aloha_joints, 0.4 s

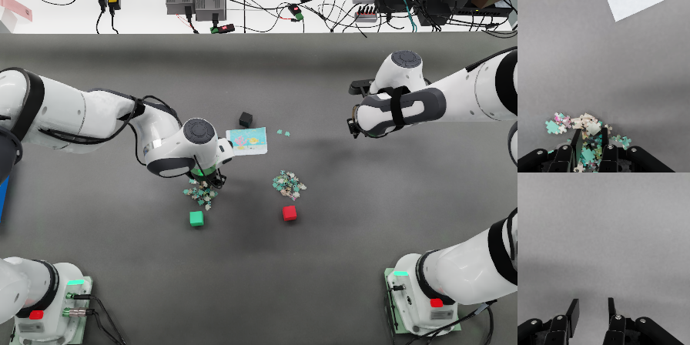R joints 17 10 -3 -142 0 151 8, 461 -402 83, 0 0 -100, 13 -99 0, 35. L joints -28 25 -23 -130 27 147 -56, 313 118 31, 2 9 -100, -32 -94 -9, 25. Camera -80 -29 1024, 40 -3 -92, -3 -100 2
[-0.494, 0.440, -0.406, -2.265, 0.477, 2.571, -0.969, 0.28, 0.303, 0.168, -0.054, -2.477, 0.001, 2.635, 0.140, 0.39]

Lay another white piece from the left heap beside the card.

[-0.494, 0.445, -0.406, -2.255, 0.476, 2.566, -0.967, 0.28, 0.303, 0.168, -0.054, -2.477, 0.001, 2.635, 0.140, 0.40]
